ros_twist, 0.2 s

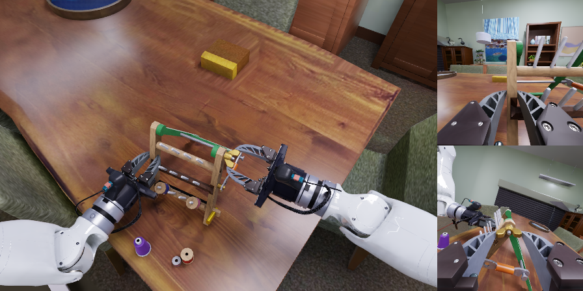R 460 84 223, 17 98 1, 93 -16 34, 44. L 453 301 147, 98 -22 2, -22 -98 0, 16. Camera 84 6 804, 56 18 -81, 30 -95 0

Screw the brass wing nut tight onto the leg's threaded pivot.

right_twist: {linear: {x: -0.007, y: -0.001, z: 0.004}, angular: {x: 0.16, y: 0.99, z: 0.01}}
right_gripper: {position: 0.000}
left_twist: {linear: {x: -0.001, y: -0.005, z: 0.002}, angular: {x: 0.00, y: 0.00, z: -0.01}}
left_gripper: {position: 0.000}
